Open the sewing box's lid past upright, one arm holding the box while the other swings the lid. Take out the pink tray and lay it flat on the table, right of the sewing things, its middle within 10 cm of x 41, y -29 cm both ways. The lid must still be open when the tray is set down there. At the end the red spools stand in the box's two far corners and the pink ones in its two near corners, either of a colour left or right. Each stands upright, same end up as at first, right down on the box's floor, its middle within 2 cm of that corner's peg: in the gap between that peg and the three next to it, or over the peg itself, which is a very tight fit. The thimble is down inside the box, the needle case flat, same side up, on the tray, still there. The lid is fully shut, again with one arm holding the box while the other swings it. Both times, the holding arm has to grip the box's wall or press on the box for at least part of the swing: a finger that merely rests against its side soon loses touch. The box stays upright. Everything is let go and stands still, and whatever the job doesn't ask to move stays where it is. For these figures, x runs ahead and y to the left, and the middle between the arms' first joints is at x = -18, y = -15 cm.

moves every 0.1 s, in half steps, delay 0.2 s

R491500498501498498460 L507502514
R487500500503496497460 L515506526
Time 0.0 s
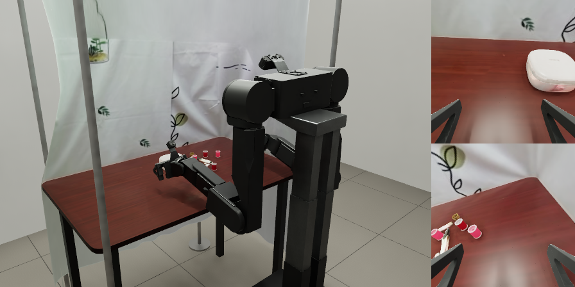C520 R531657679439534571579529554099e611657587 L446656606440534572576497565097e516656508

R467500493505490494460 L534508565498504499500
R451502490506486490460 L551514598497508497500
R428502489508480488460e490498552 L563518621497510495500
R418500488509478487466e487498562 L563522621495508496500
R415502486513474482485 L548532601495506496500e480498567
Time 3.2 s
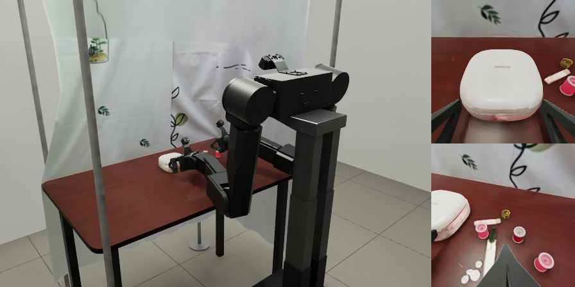C520 R493657669424541550555500583000e597655611 L457666641443537573579499562097e507656533

L501504498
L501504498
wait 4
L501502498500498500482
L501500498500498500482
L502500501500500500484
L503498503500500500484
L502500501500500500484
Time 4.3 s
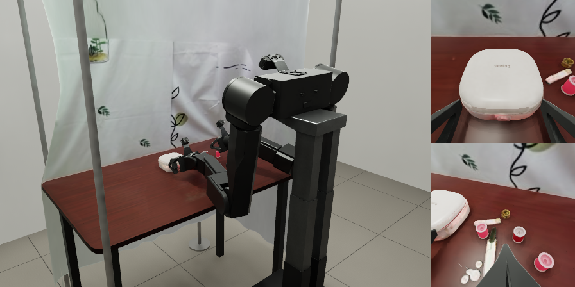C520 R493657669424541550555500583000e597655611 L457666641442537573578499562096e507656533

L502492501497500497490
L500486500493500496490
L502472501487500491490
L499456504483500486490
L498446509480500483490e453484534
L494436513479500482490e443478543
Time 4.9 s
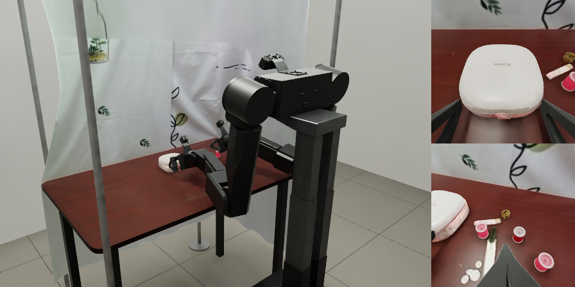C520 R493657669424541550555500583000e597655611 L457666640446548568578500562096e505655535

L493434518479504485490
L488438514480500483490
L492450512485500487490
L492458512488500490490
L496478505489500491490e466482521
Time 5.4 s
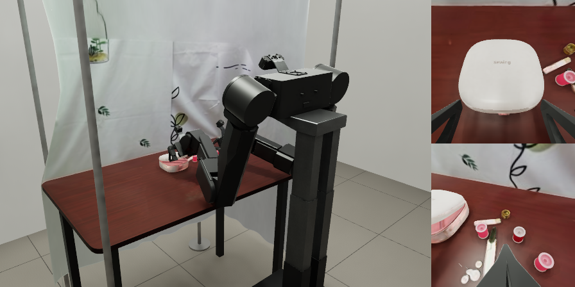C520 R493657669424541550555500583000e597655611 L458659641458574553578500562096e496651544

L495482506495500493490e470484514
L498490506
L493494499
L494494500
L494492500
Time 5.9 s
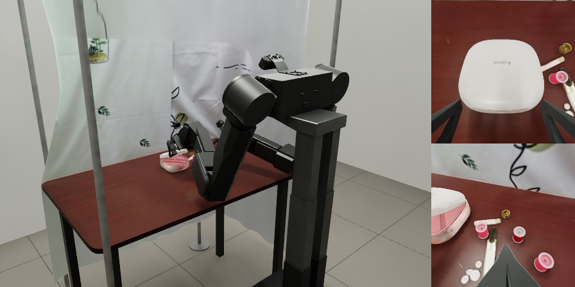C520 R493657669424541550555500583000e597655611 L458655642463580547579499562096e491648549

L496492502
L496492502
L499494502
hold
hold
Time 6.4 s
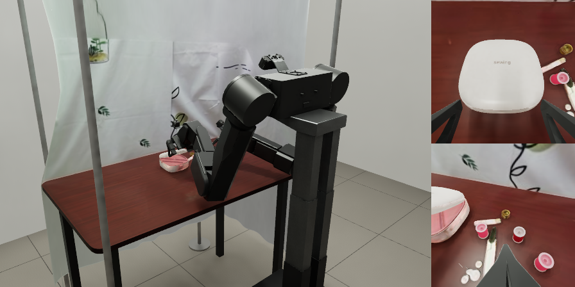C520 R493657669424541550555500583000e597655611 L458655642463580547578499562096e490648549

R497500500500498500500e499500502
R489502501501492498500e493498505
R478506505504486498500e484496510
R467506511505482497500e474494515
R464510514504478495500e466494516
R458514509504474495500e460492516
R455516501500472497500e454490514
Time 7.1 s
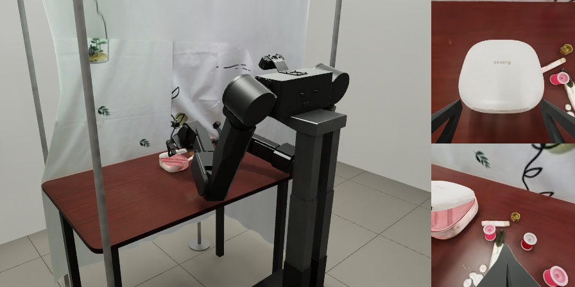C520 R488658668419542541543495590000e594654613 L457655641463580547578499562096e490648549

R454520492498468496500e453488515
R458518488497466497500e452486517
R461514480494466500500e453486518
R467512474492466501500e456486515
R473510470492466501500e457486513
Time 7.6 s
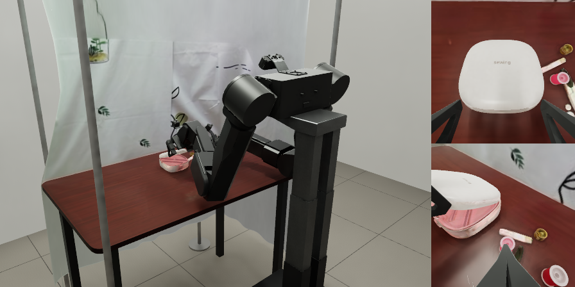C520 R477661664411543514512493599000e585651618 L457655641463580547578499562096e490648549

R476504472490470502500e460486510
R481500473492476504500e467488508
R485500477493482502500e475490505
R491502482494490500500e484496500
R494500495e490498497
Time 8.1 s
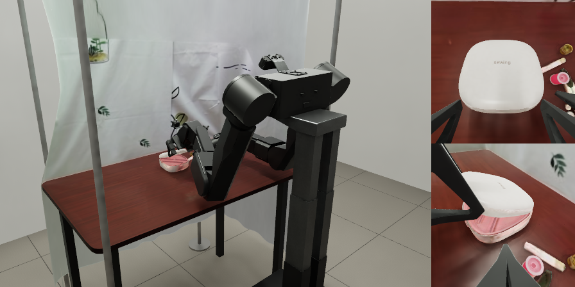C520 R472662657410542488486498599000e577648622 L457655641463580547578499562096e490648549

R494496498
R496496499
R494494498
R494496498
R496496499
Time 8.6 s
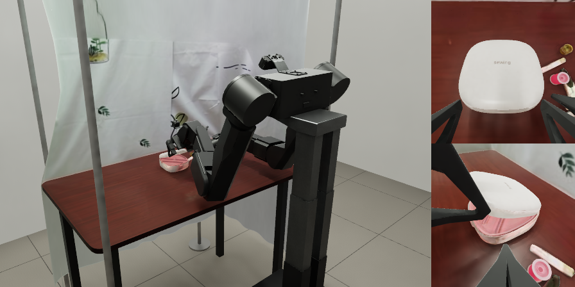C520 R472663656411542483481500598000e576648622 L457655641463580547578499562096e490648549

hold
hold
hold
hold
R490500505
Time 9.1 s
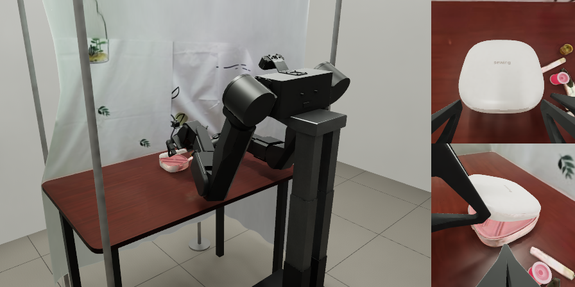C520 R471662655410541483481500598000e575647622 L457655641463580547578499562096e490648549

R480500512500502500500
R466500503
R459502489
R466504479e488490514
R473504477e496492515
R489504485
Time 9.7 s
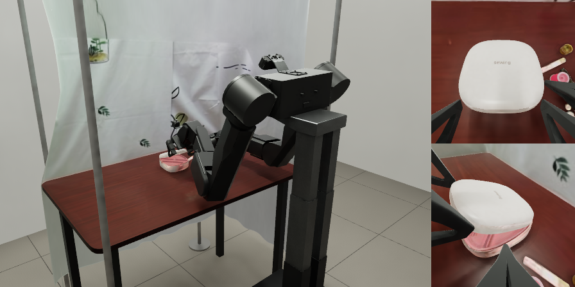C520 R467662658410541485484500599000e572646624 L457655641463580547578499562096e490648549

hold
hold
hold
L502500501500500500514
L502500501500500500505
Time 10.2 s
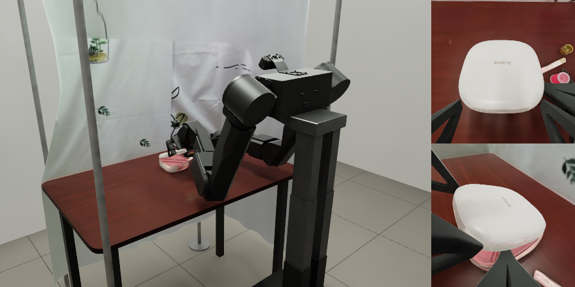C520 R462663654410541484482500598000e570645625 L457655641463580547578499562096e490648549

L509498489
L518496479
L498504453497500497500
L474524428491500495500e474504438
L450540432490498494500e462498439
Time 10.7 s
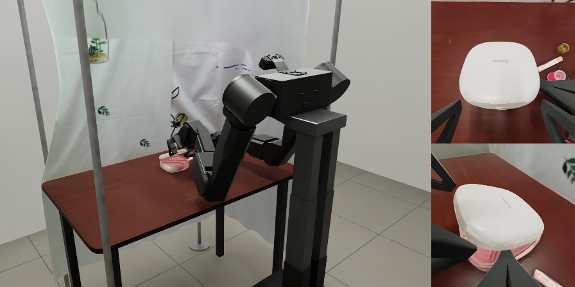C520 R463663654410541483482500598000e571645626 L459654640464580548579499562096e490648547

L443542449490496497500
L466538479495496496500
L482540493495496496500
L494530495
L497520495
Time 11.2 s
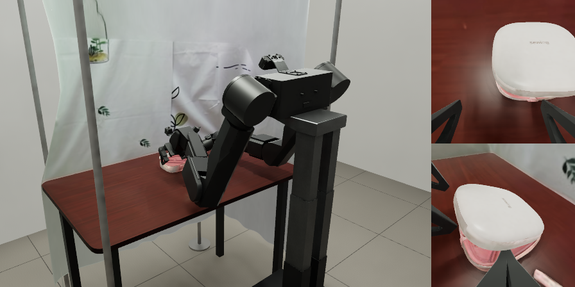C520 R463663654410541483482500598000e571645626 L451660631466583544579500561096e484648538

L497512495
L497510495
L497510495
L498510496
L498508496
L500506497
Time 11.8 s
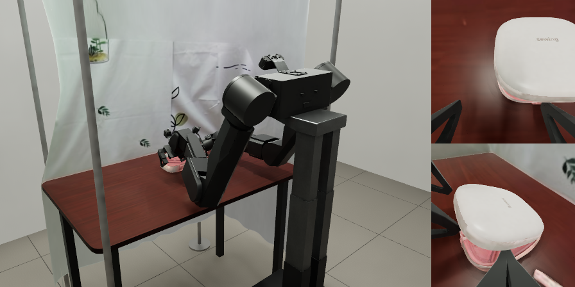C520 R463663654410541483482500598000e571645626 L450662630466584542579500562096e484648538

L503506497
L501504498
hold
hold
hold
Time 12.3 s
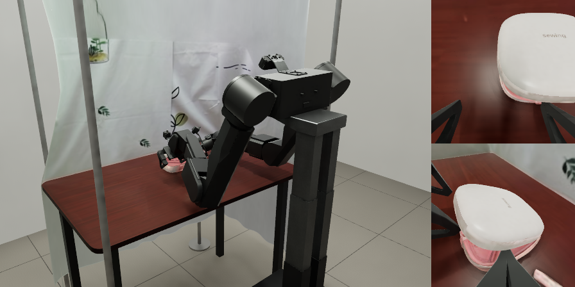C520 R463663654410541483482500598000e571645626 L450664630467585541578500562096e485648538

hold
L503502503
L505504504
L505508504
L506514502
L506518500
L507522498
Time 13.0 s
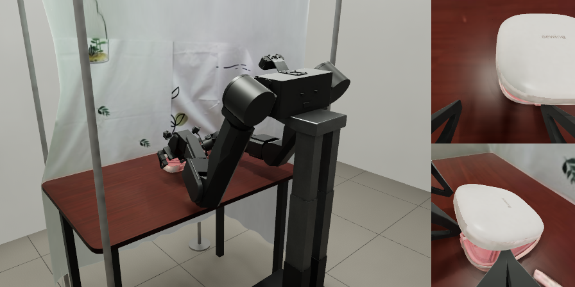C520 R463663654410541483482500598000e571645626 L450664630466584542578500562096e485648538

L507522498
L507518498
L508516496
L508518494
L508516494
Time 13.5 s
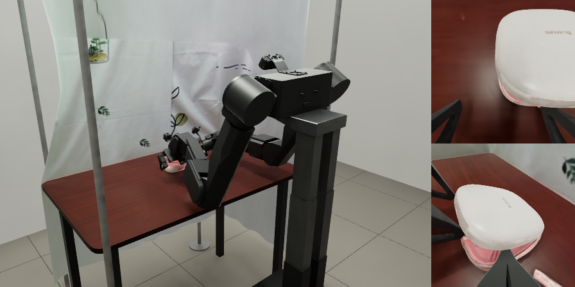C520 R463663654410541483482500598000e571645626 L450666630466584543578500562096e486649538

L508516494
L507516495
L508516494
L507516495
L507516495
L507516495
L507516495
L507516495
L507516495
L507516495
R498494499 L507516495
R498486496 L507516495
R489476501 L507516495
R481468507 L507516495
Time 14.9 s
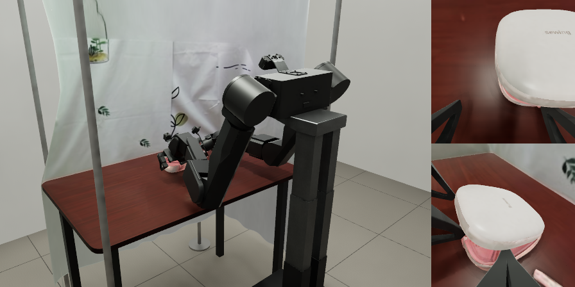C520 R463663654411542483482501598000e571644626 L450666631466583543578500562096e486649537

R471460515 L507516495
R462458517e477472533 L507516495
R459466520e476466540 L507514495
R465482520 L507514495
R474492531 L507516495
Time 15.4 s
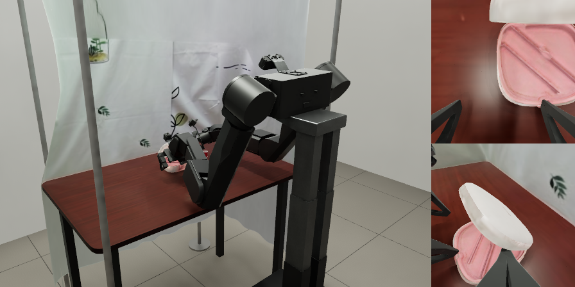C520 R459655658409539485484500599000e568641629 L450666631466583543578500562096e486649537

R477496533 L505514494
R479502534 L505514494
R480508533 L505514494
R484516531500502494500 L504514493
R485518527500502494500 L504514493
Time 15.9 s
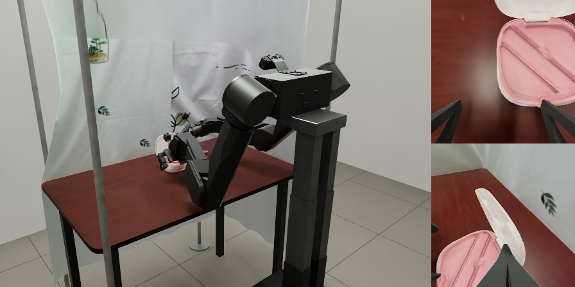C520 R450648665409539483482500598000e560631639 L450666631466583543578500563096e486649537

R492522519500500494500e491464532 L504514493
R493520515500500494500e494466529 L505514494
R502520510501500493500 L505514494
R505518504 L504514493
R501512498 L504514493
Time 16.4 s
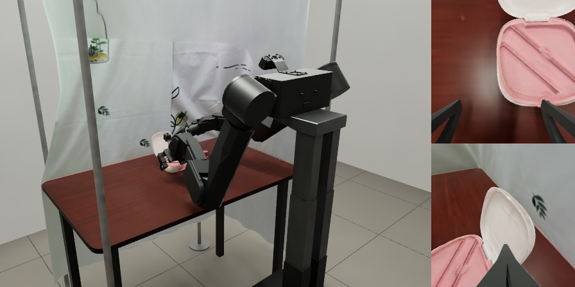C520 R446649670410540484482499598000e557623646 L450666631466583543578500563096e486649537

R501510498 L505514494
R501510498 L505514494
R501506498 L504514493
R501506498 L504514493
R501504498 L505514494
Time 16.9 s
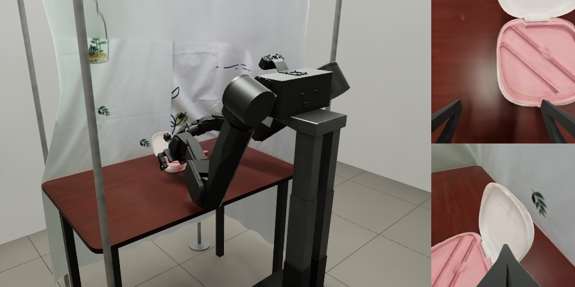C520 R446650670410541484482500598000e557623646 L450666631466583543578500563096e486649537

R501504498 L505514494
L504514493
L504514493
L504514493
L505514494
R502504486500502494522 L504502495
R505508470499504492522 L502490494
R503502463501504496518 L496478483502500504500
R497496461501504496500 L484460476511500509500
R492484472501502496500 L464446438521498518500
R491478482501504496500 L433426409534496528500
R495484490501506493500 L425422397532494530500
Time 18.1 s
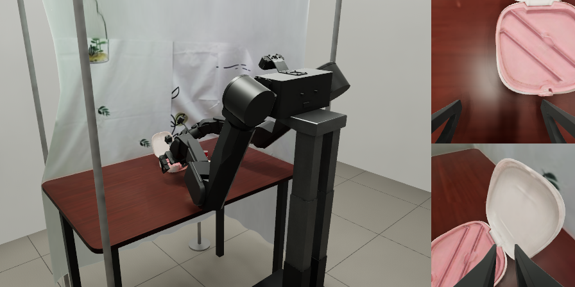C520 R448655665415551487486501599021e559628641 L452668627467584543579499562096e487650533

R496488489500504494500e501504498 L439428411528494529500
R496490489500504494500e502498504 L462432449523498522500
R501496493506500490500 L476442469515500516500
R500492503 L482450490511500512500
R499490504 L487456500509500508500
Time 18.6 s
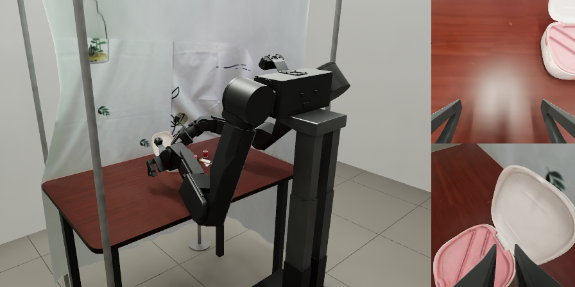C520 R447654662419558490490503599021e557629639 L440661607454569555576499565096e488650510

R499492502 L490460505509500508500
R499492502 L490460505508500509500
R499492502 L490462502506500508500
R499492502 L492462504506500508500
R499496502 L490468502505500507500
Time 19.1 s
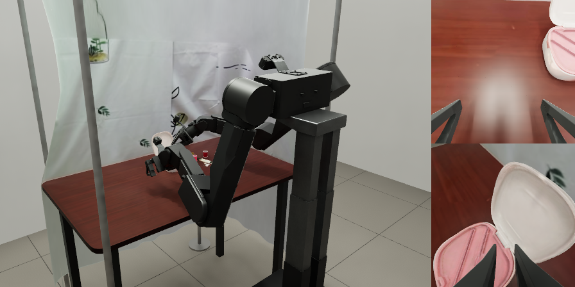C520 R448654663420559491490502600021e557629639 L439659606453567557576499565096e488649508

L490480502
L493488502
L496492502
L497492503
L497494503
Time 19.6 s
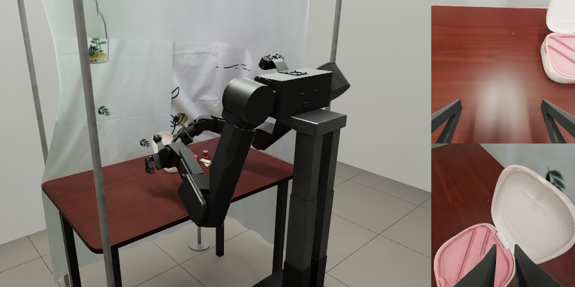C520 R447653662420559491490502599021e557629639 L439657605451565558576499565096e487649508

L497494503
hold
hold
hold
hold
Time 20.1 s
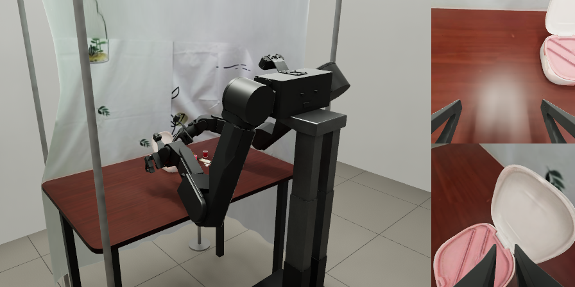C520 R447653663420559491490502600021e557629639 L438656606451565559576500564096e487649508

R500502497501502496500e501502498
R499508489503508487500e498500499
R498514472505510475500e496498499
R500522450506510468500e494496498
R506526437502508467500e493496496
R510526432500504472500e494500495
R510522448500502482500e497502495
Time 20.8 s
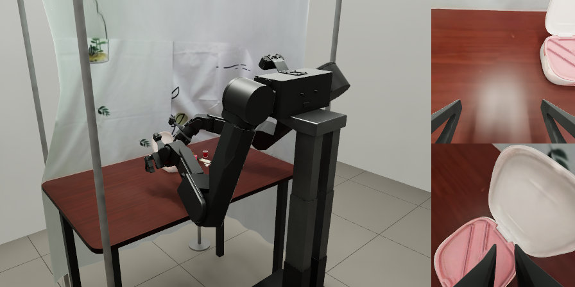C520 R448656659433574501501500600021e556628640 L438655606451564559576500564097e487649508

R506516465498500493500e500506494
R503510484
R504508493
R505510494
R505510494
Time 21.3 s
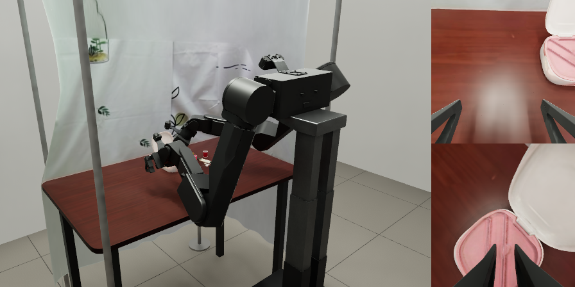C520 R449658652441580503504499600021e555627639 L438655606451564559576500564097e487649508

R504510493
R504508493
R502504494
hold
hold
hold
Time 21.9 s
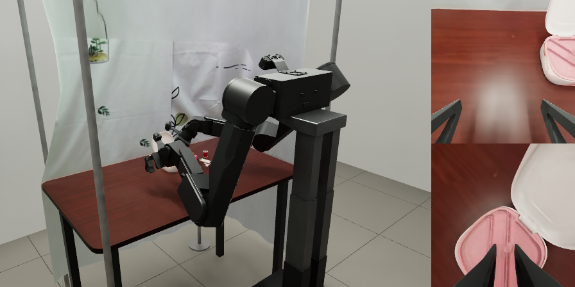C520 R450659651441581502504500600021e556628639 L438655606451564559576500564097e487649508

R500514500e500502497
R502538501500504500500e502508494
R506552502500506497500e502510491
R511548499499504492500e502508491
R507526498500502494500
R500506503
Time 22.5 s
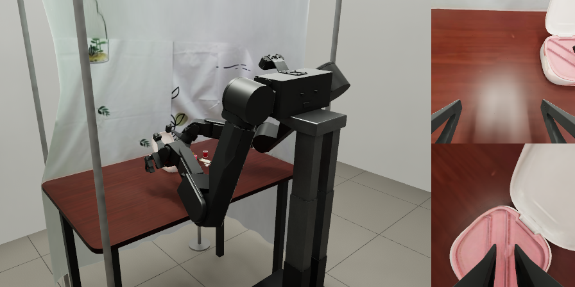C520 R450664652440580503506501600021e556629638 L438655606451564559576500564097e487649508

R500504503
R500504503
R499504502
R499504502
R500504503
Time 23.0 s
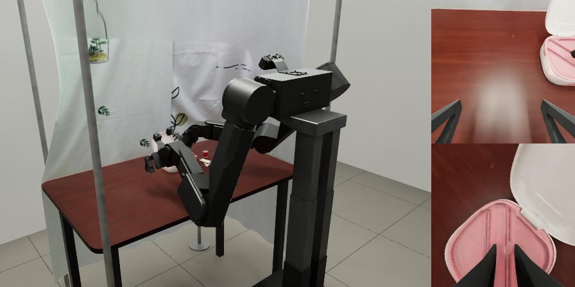C520 R450665652441581503506500600021e556629638 L438655606451564559576500564097e487649508

hold
hold
hold
R500500500500500500479
R498500499500500500479
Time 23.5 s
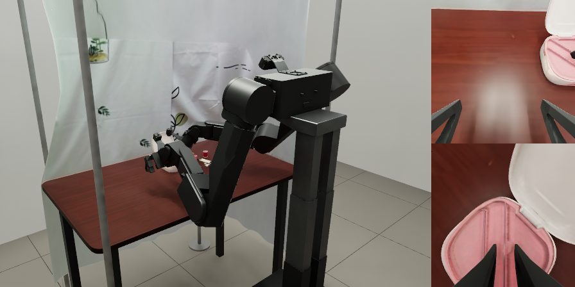C520 R451666652442581504507500600021e556629638 L438655606451564559576500564097e487649508

R498500499500500500491
hold
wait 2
R501486498
R500474500
R501462496
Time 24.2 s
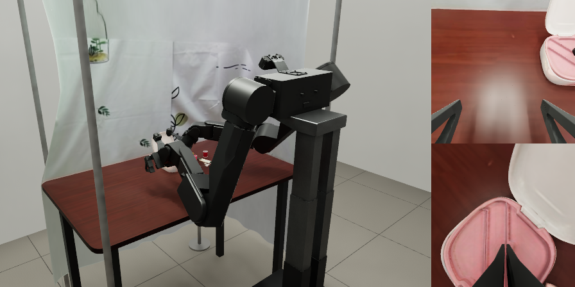C520 R451666652442581504507500600002e556629638 L438655606451564559576500564097e487649508

R502452491
R503454487499498507498
R506466487499500507498e517500514
R506484492e515500513
R509494502
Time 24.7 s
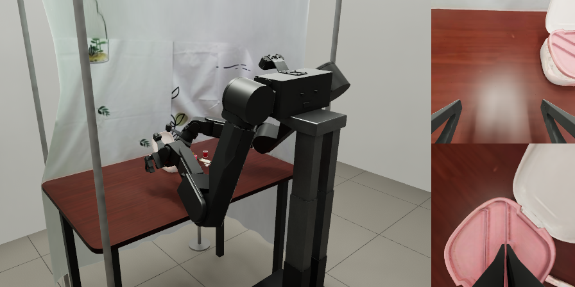C520 R451660650442582504507500600002e556629638 L438655606451564559576500564097e487649508

R505492504
R503492503
R503492503
R503496503
hold
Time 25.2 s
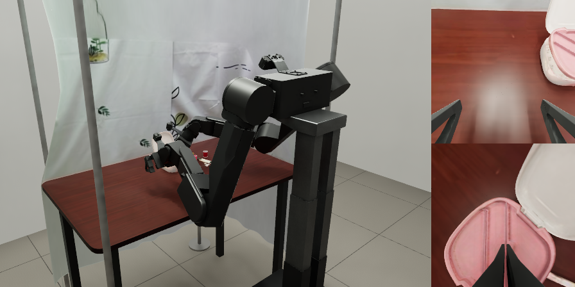C520 R452659649442581504507500600002e558629639 L438655606451564559576500564097e487649508

hold
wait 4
R511498509500508500498
R521498518500516500498
R550498540500534500498
R570496562502552501498
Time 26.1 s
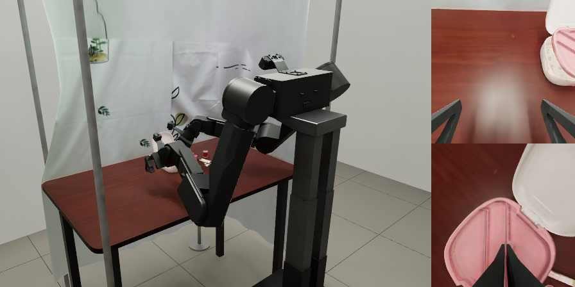C520 R453658650442581506510500600002e559630639 L438655606451564559576500564097e487649508

R585492580503564503498
R587490587502570501498e539524491
R580486594502572504498e521510500
R580488607504572501498
R575494606502572501498
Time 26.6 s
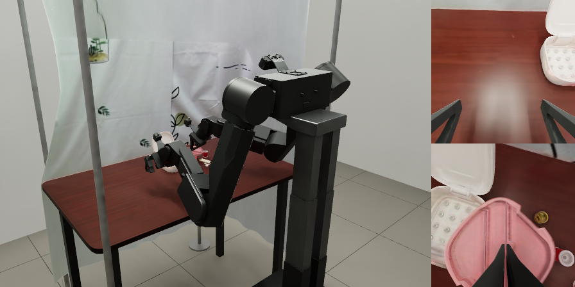C520 R472659668454582534560500580002e568638635 L438655606451564559576500564097e487649508

R575500606500574500498
R575506606498576499498
R565498605498574499498
R553508592498564499498
R551522580497556497498
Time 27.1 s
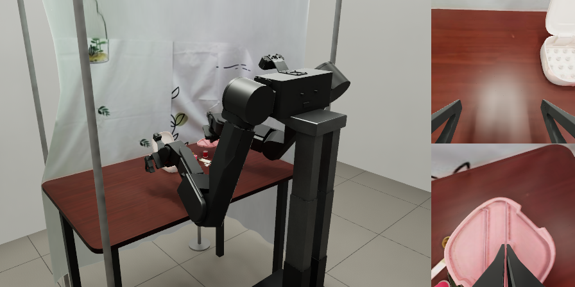C520 R494659695485581557597500525002e567636637 L438655606451564559576500564097e487649508

R529556537495530496498e473474511
R505576507493508496498e484492500
R500562494498500493498
R499550489495500496498
R493536486
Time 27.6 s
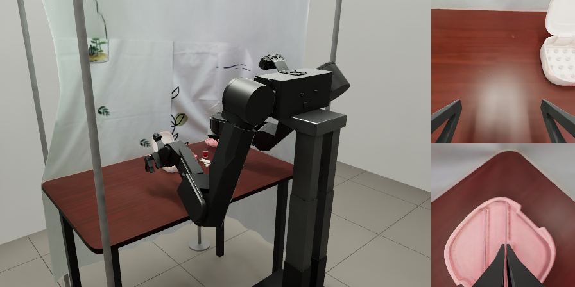C520 R503666710503579561600501494002e560630640 L438655606451564559576500564097e487649508

R495530490
R495522490
R495514490
R494508492
R494508492
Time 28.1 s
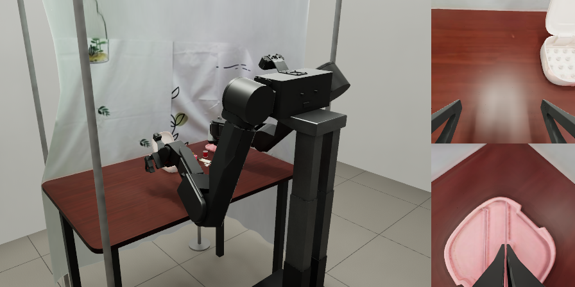C520 R503671709504580560600500494002e559631639 L438655606451564559576500564097e487649508

R494504492
R495500496
Re504496508
hold
hold
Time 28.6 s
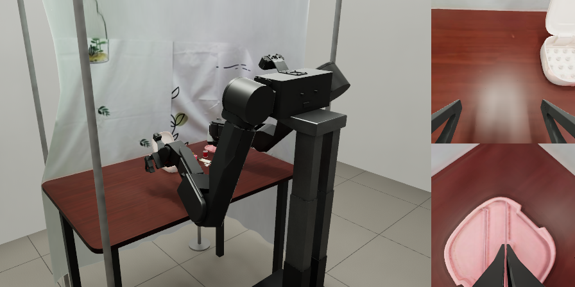C520 R502672708503581559600500494002e559631638 L438655606451564559576500564097e487649508

R503502503
hold
hold
hold
R504500501
hold
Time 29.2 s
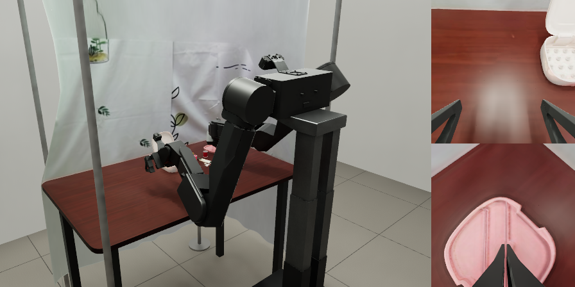C520 R501672708503581559600501494002e559630639 L438655606451564559576500564097e487649508

R503500503
hold
hold
hold
hold
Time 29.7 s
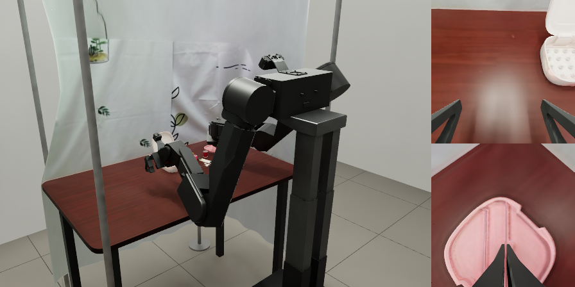C520 R502672708503581559600500494002e559630639 L438655606451564559576500564097e487649508

R500498500500500500534
R500498500500500500534
R500490500500500500527
R500480500500500500507
R499460504
R496444507
R495448509506498502500
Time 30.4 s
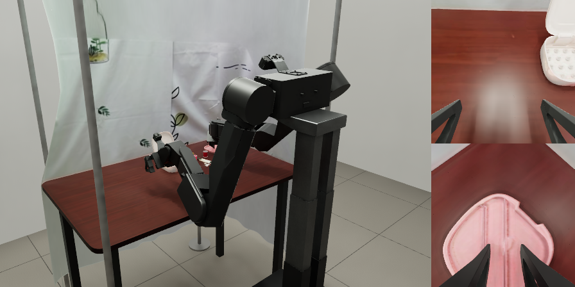C520 R502672707504582557600499494035e559630639 L438655606451564559576500564097e487649508

R492456509506498502500e507484522
R495470509e504486519
R494476510
R492478509
R489478507
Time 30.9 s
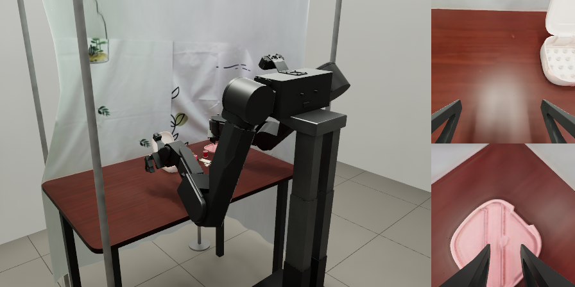C520 R503667707504582557600499494035e561629642 L438655606451564559576500564097e487649508

R489480507
R489480507
R492484504
R494492500
hold
